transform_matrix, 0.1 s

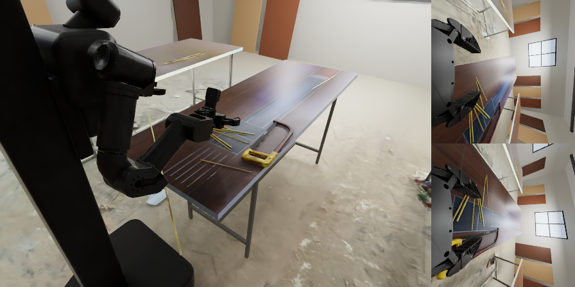R 449 -242 185, 93 17 -34, 18 -98 0, 105. L 466 207 203, 92 -26 -29, -29 -96 -4, 105. Camera -363 -824 714, 65 52 -56, 63 -78 0
right matrix: 0.331 0.175 0.927 0.449 0.058 -0.984 0.165 -0.242 0.942 -0.001 -0.336 0.185; gripper: 0.105
left matrix: 0.269 -0.286 0.920 0.466 -0.118 -0.958 -0.263 0.207 0.956 -0.038 -0.291 0.203; gripper: 0.105

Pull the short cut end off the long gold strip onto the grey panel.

right matrix: 0.362 0.236 0.902 0.418 0.110 -0.972 0.210 -0.251 0.926 0.023 -0.378 0.178
left matrix: 0.275 -0.369 0.888 0.455 -0.179 -0.927 -0.329 0.196 0.945 -0.068 -0.321 0.198
